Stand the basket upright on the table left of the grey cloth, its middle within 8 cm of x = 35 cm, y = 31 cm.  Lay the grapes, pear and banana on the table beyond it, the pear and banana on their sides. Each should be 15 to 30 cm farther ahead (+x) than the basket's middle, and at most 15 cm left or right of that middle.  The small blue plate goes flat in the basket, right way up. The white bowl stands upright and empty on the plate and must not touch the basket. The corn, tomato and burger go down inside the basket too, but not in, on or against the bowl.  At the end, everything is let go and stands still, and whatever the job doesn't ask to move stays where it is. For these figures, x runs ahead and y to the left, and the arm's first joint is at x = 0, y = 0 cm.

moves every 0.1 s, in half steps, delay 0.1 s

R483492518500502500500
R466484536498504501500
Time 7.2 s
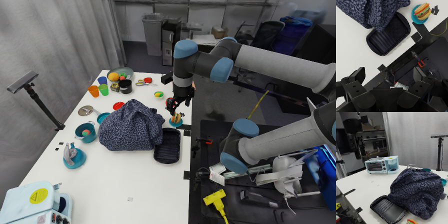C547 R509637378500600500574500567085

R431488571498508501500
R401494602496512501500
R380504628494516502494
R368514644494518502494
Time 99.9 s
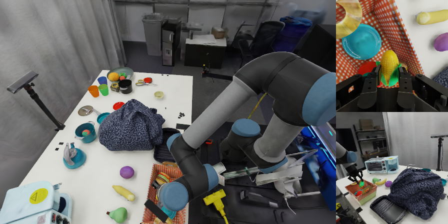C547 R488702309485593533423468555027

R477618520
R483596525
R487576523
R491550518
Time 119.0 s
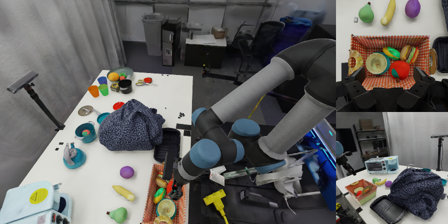C547 R498674310468595504513500599084

hold
hold
hold
hold
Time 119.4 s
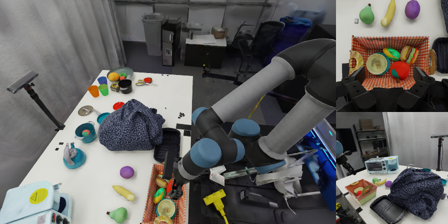C547 R498673310467594504513500599084

hold
hold
hold
hold
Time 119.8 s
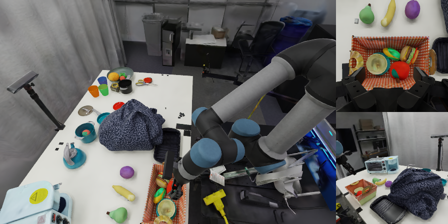C547 R498673310467594504513500599084

hold
hold
hold
hold
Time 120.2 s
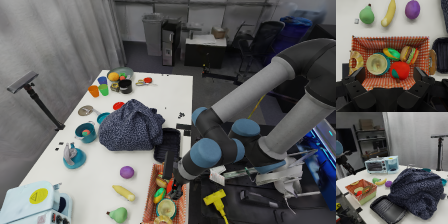C547 R498673310467594504513500599084

hold
hold
hold
hold
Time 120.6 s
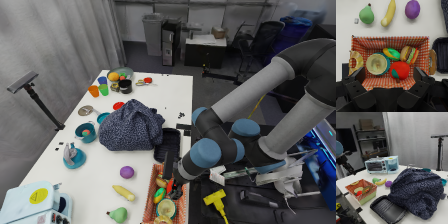C547 R498673310467594504513500599084

done
